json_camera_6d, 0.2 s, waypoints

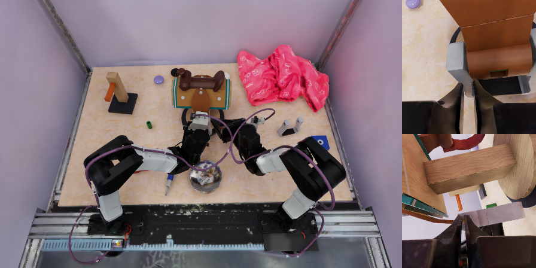R 54 -53 962, -43 -66 62, 1 68 74, 5. L -35 -22 1014, 1 -69 72, 98 15 13, 9. Camera 951, -3 -49 -87
{"right": {"position": [0.054, -0.053, 0.962], "rotation": [0.905, -0.318, 0.283, 0.008, 0.678, 0.735], "gripper": 0.005}, "left": {"position": [-0.035, -0.022, 1.014], "rotation": [0.202, -0.706, -0.679, 0.979, 0.154, 0.131], "gripper": 0.009}}

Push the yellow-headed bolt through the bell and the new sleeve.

{"right": {"position": [0.089, -0.015, 0.934], "rotation": [0.975, -0.163, 0.153, 0.004, 0.697, 0.717], "gripper": 0.005}, "left": {"position": [-0.036, -0.021, 1.014], "rotation": [0.212, -0.701, -0.681, 0.977, 0.162, 0.138], "gripper": 0.000}}
